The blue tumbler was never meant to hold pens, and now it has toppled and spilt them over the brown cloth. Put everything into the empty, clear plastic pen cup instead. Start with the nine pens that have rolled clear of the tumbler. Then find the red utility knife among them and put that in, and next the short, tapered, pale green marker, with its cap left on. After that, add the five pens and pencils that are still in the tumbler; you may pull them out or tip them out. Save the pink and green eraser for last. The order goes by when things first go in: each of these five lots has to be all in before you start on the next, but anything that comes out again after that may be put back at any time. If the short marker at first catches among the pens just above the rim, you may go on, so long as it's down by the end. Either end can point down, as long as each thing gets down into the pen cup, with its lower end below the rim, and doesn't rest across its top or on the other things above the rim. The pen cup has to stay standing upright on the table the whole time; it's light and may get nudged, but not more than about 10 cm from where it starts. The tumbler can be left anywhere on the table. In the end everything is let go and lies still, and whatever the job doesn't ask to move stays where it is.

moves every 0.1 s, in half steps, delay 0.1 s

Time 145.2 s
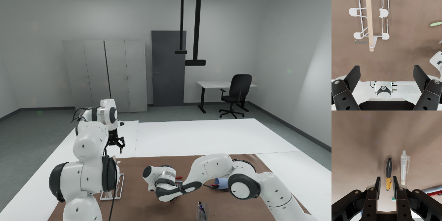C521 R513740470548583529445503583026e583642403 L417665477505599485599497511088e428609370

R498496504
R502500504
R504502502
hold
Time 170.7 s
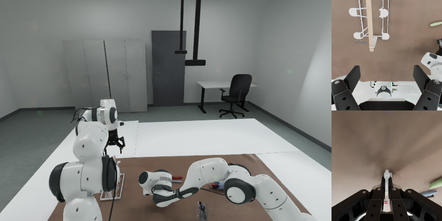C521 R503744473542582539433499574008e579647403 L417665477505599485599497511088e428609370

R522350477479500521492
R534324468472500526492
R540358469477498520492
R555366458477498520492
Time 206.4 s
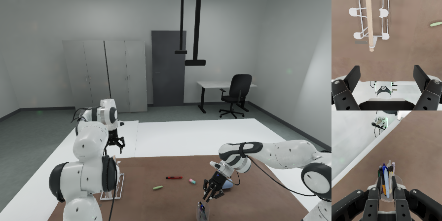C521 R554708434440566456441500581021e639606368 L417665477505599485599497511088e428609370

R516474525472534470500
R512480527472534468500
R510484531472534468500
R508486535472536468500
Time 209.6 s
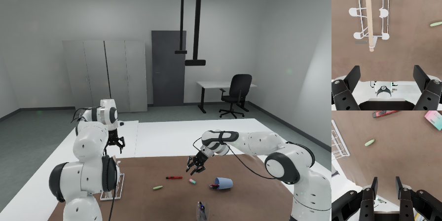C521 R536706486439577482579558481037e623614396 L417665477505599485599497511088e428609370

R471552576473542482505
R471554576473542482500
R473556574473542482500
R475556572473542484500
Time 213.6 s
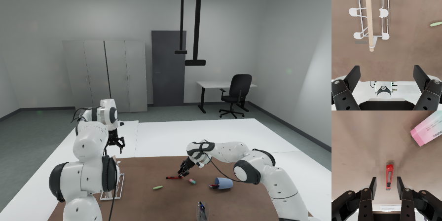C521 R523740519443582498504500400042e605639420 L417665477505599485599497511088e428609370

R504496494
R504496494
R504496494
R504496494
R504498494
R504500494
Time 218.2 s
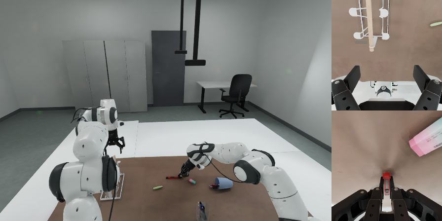C521 R524743518442582498503499400012e605640421 L417665477505599485599497511088e428609370

R502488496502496498490
R502472494502494498490
R505440490510480499490
R507408488518468499490
R511388485526456502490
R515378481530450502490
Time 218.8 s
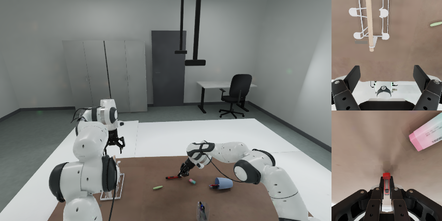C521 R523740517443582495512502401012e605639420 L417665477505599485599497511088e428609370

R522384475530448504490
R524392470530448504490
R525400464530448504490
R525404460532448504490
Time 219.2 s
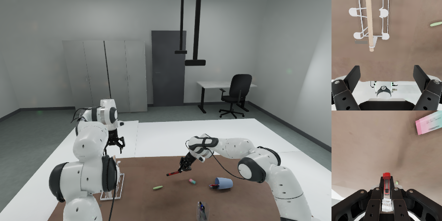C521 R523726514443581492535516408012e608633417 L417665477505599485599497511088e428609370

R525406452532448506490
R528408446532448506490
R532410440532448506490
R534412436532448506490
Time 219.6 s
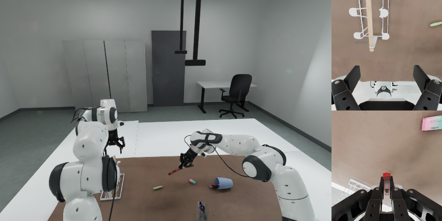C521 R524715510442581489556529422012e611629413 L417665477505599485599497511088e428609370

R535416432532446508490
R537418430532448508490
R537422428532448508490
R539426427532448508490
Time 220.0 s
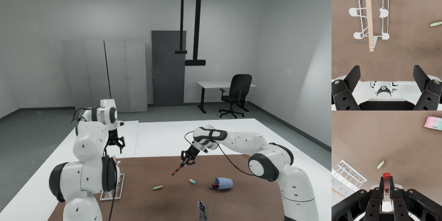C521 R526705503442580485571541444012e615623409 L417665477505599485599497511088e428609370

R539428423532448508490
R539432423531448510490
R540434421531450510490
R542436421533450510490
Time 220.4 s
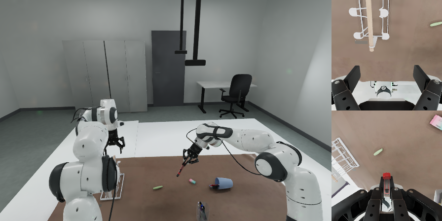C521 R529697495442579481580552469012e619619403 L417665477505599485599497511088e428609370

R542440419533450510490
R542442417533450512490
R542446417533450512490
R544450417533450512490
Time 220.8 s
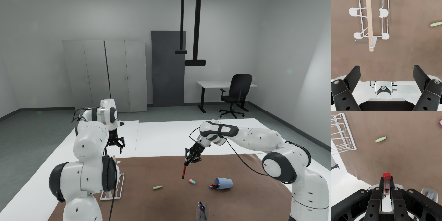C521 R532690486442578477580559497012e623614396 L417665477505599485599497511088e428609370

R542452417533450514490
R542454417533452514490
R542456417533452516490
R540458417533452516490
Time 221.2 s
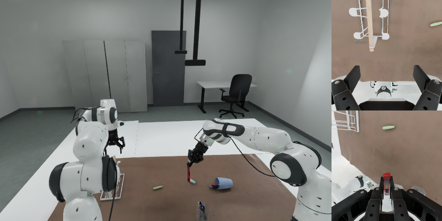C521 R535684477442577474573563525012e626611390 L417665477505599485599497511088e428609370

R540460419531452518490
R538464418531452520490
R538466420531454520490
R536468420531454522490
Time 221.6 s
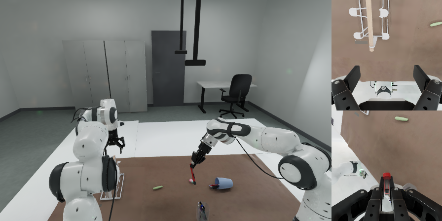C521 R538681468443577470559563550012e629608383 L417665477505599485599497511088e428609370

R534470420530454524490
R531470422530456524490
R529472424530456526490
R529472424530456528490
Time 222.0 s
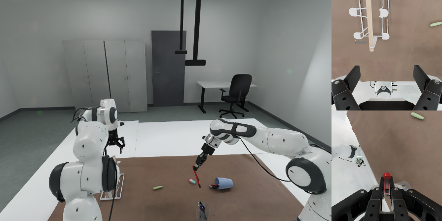C521 R542678460445576466539559571012e632607377 L417665477505599485599497511088e428609370

R527476426530456528490
R527478428530456530490
R525480430528456530490
R525482432528456530490
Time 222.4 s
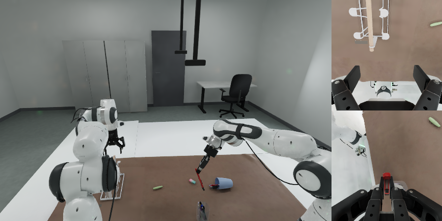C521 R544677452445575464514551585012e635606372 L417665477505599485599497511088e428609370

R523484433528458530490
R521486435528458532490
R518488437528458532490
R518490439530458534490
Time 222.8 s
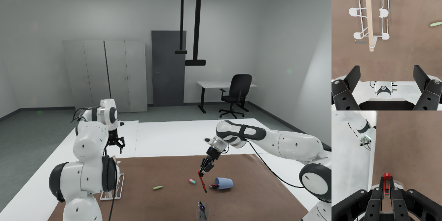C521 R547677446445573460488540591012e637606368 L417665477505599485599497511088e428609370

R516492443530458534490
R516494445528458534490
R514496449528458534490
R513496453528458534490
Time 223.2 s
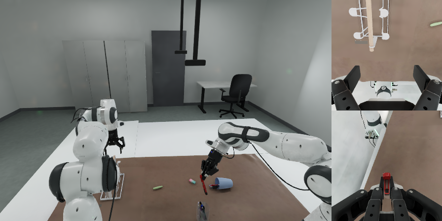C521 R549678441445572457463525589012e639606365 L417665477505599485599497511088e428609370

R509492461520472527490
R508494464518474527490
R508494464518474527490
R508494466518476527490
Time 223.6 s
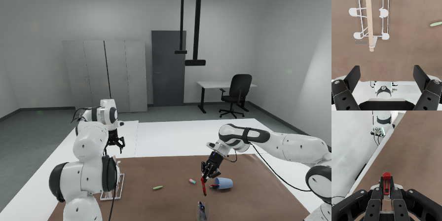C521 R550680438445570454446512583012e640606365 L417665477505599485599497511088e428609370

R508498468516480523490
R506500470515482521490
R506498472513486519490
R504494476509492517490
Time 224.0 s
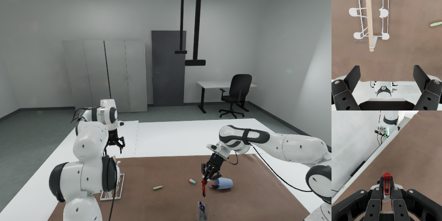C521 R550682437446569453436502577012e640606365 L417665477505599485599497511088e428609370

R504490478505496514490
R501486480505500512490
R501486482503500510490
R501486482503502510490
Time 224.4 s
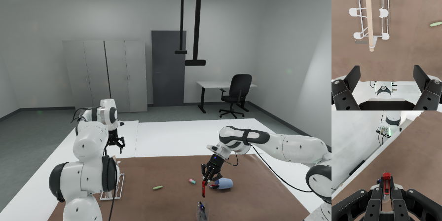C521 R550683436445569452434499575012e641606365 L417665477505599485599497511088e428609370

R501486482503502510490
R503488484503502508490
R505490488504502504490
R502494494
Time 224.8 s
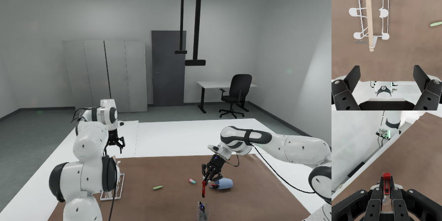C521 R550682435443567452434497575012e642606363 L417665477505599485599497511088e428609370

hold
hold
R498504504
R498504504
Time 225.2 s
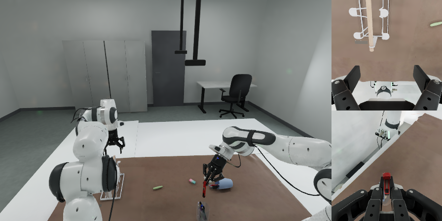C521 R551681433442567454434495575012e643606361 L417665477505599485599497511088e428609370

R498504504
R498502504
R498502504
R498502504
R498502504
R498502504
R498502504
R498502504
R498500504
R498498504
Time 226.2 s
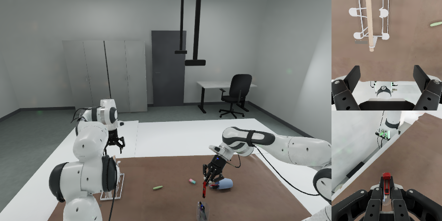C521 R551681433442567454434496575012e643606361 L417665477505599485599497511088e428609370

R498496504
R498496504
R498496504
R498498502
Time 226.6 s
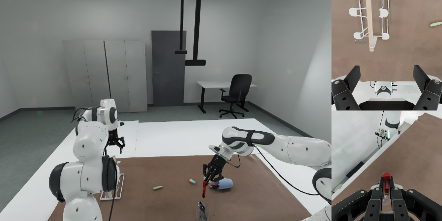C521 R551681434442567454434495575012e643606362 L417665477505599485599497511088e428609370

hold
hold
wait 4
R511500493500502496490
R519500485500504494490
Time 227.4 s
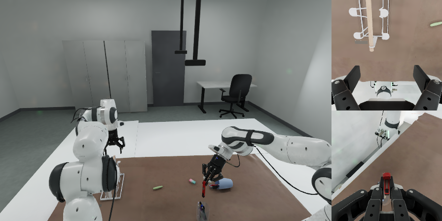C521 R550681434442567454434496575012e643606362 L417665477505599485599497511088e428609370

R521520485502504494490
R521540485502502494490
R523560486
R523574488504502496490
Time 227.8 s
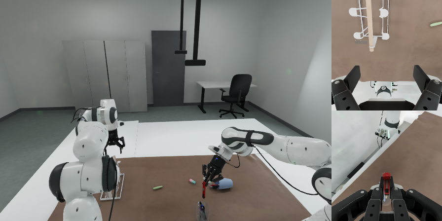C521 R550683434443567453435498576012e643606362 L417665477505599485599497511088e428609370

R525578484506500498490
R529578480506498500490
R525588482506498500490
R519596487
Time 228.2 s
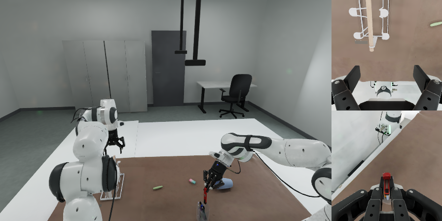C521 R553692432444568454436499577012e642606362 L417665477505599485599497511088e428609370

R513586493
R508580495
R504570496
R504562496
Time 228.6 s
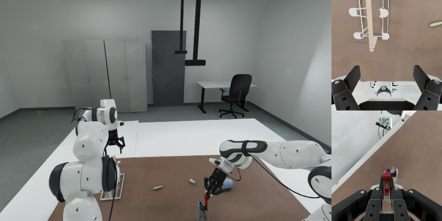C521 R554704431444569454436499577012e641606365 L417665477505599485599497511088e428609370

R504554496
R504546494
R504536494
R504530494
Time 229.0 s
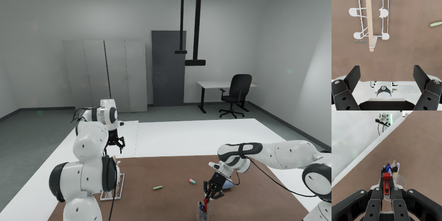C521 R554710431444569454436499577012e639606368 L417665477505599485599497511088e428609370

R504528494506498504490
R504528494506498504490
R504530494
R505532492
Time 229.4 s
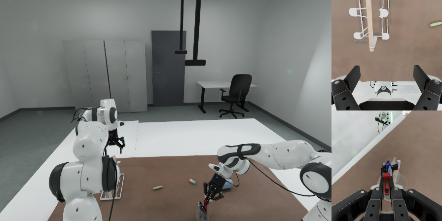C521 R554713431444569454436499577012e638606369 L417665477505599485599497511088e428609370

R505526492
R505520492504500502514
R504514494504500502512
R504512494504500502512
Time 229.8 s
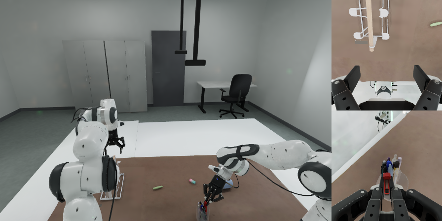C521 R554715431444569454436499577016e637606370 L417665477505599485599497511088e428609370

R504512494504500502505
R504512494
R505510492
R504506494
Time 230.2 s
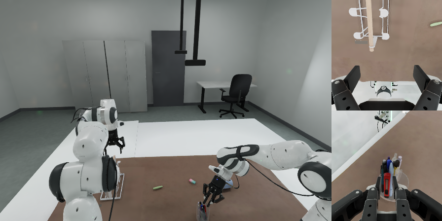C521 R554716431444569455436498577024e637606370 L417665477505599485599497511088e428609370

R502500494
R500496498
R500494498
R500494498
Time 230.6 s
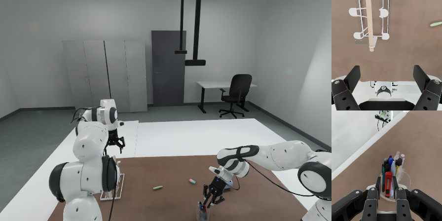C521 R555717431443569455436497577024e637606370 L417665477505599485599497511088e428609370

R500494498
R500494498
R500494498
R502496498
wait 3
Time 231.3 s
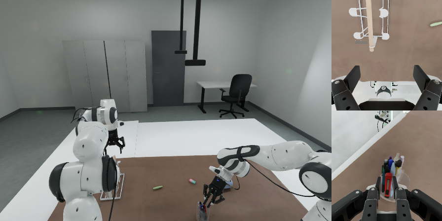C521 R555717431443569455436497576024e638606370 L417665477505599485599497511088e428609370

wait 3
R507478509
R517456515
R521440521492510493500
R522430526483522485500
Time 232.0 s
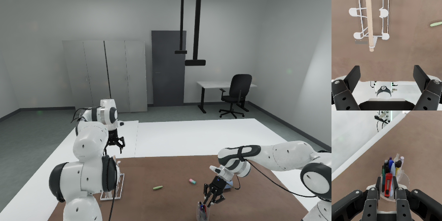C521 R555715431442569456437496577024e639606368 L417665477505599485599497511088e428609370

R520436527478530476500
R516450525474532472500
R510462527472534470500
R504470526470534468500
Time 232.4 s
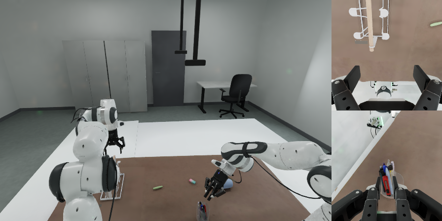C521 R555705434440568459451509587024e641606364 L417665477505599485599497511088e428609370

R498474530470534468500
R494474532470534468500
R488476535470534468500
R485480537468536468500
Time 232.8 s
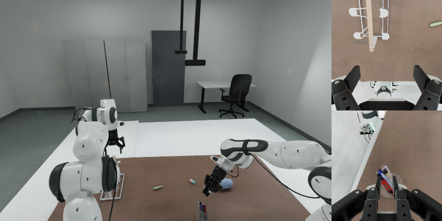C521 R553701437440570461472527592024e641606364 L417665477505599485599497511088e428609370

R479486541468536468500
R475492546468536468500
R468498552468536468500
R464502556470536468500
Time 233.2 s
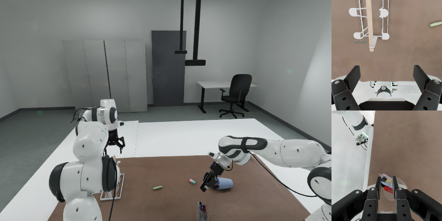C521 R549696440440571463495543590024e640606364 L417665477505599485599497511088e428609370

R458506561470536468500
R456510563470536470500
R451512565470536470500
R449514567470538470500
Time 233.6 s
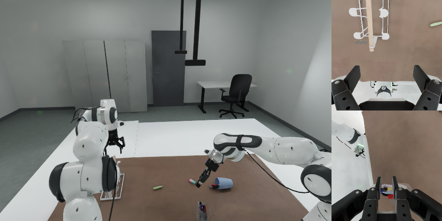C521 R542693444440572465519555581024e636606368 L417665477505599485599497511088e428609370

R447516567470538470505
R445518568470538470505
R443520568470538472506
R439522568472538472500
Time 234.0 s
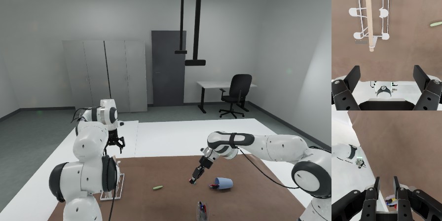C521 R534693450441573467542563565029e632607375 L417665477505599485599497511088e428609370

R437526570472538472500
R435528568472538472500
R433530568472538474500
R431532567472540474500
